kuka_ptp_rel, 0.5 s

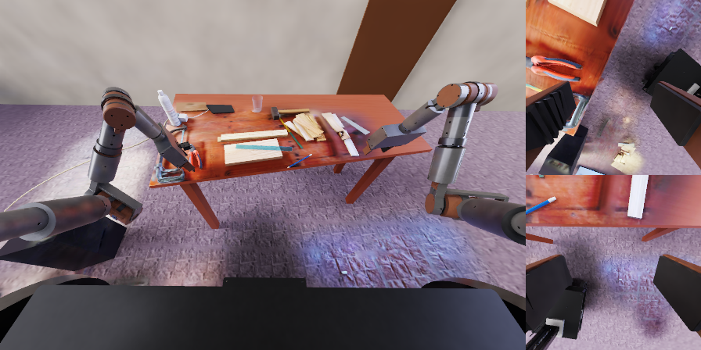R joints -59 60 108 -107 31 127 -5, 655 -454 185, 29 5 -95, 18 -98 0, 72. L joints -125 -75 115 -120 -41 124 -5, 591 306 186, 15 -20 -97, -82 -57 -1, 72. Torso joints 565. Base. Head 0 53. Camera 155 -1 678, 60 1 -80, 1 -100 -1

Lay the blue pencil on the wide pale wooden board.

SET_base({forward 24.5, left 5.9, turn_left -0.28})
